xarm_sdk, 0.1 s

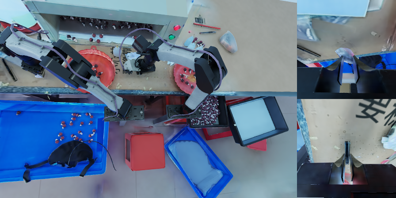R 235 39 36, -1 13 -99, 97 24 2, 11. L 202 573 56, 10 2 -99, -31 -95 -5, 24. Camera -116 205 827, 23 -20 -95, -6 -98 19
right.set_servo_cartesian([234.6, 39.1, 36.5, 178.7, -7.4, 104.0])
right.set_gripper_position(110)
left.set_servo_cartesian([202.1, 572.6, 55.7, -177.1, -5.1, -18.1])
left.set_gripper_position(237)

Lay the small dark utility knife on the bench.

right.set_servo_cartesian([232.1, 32.5, 18.9, 179.6, -5.0, 104.9])
right.set_gripper_position(0)
left.set_servo_cartesian([201.7, 569.4, 38.3, -178.5, -5.1, -18.0])
left.set_gripper_position(0)
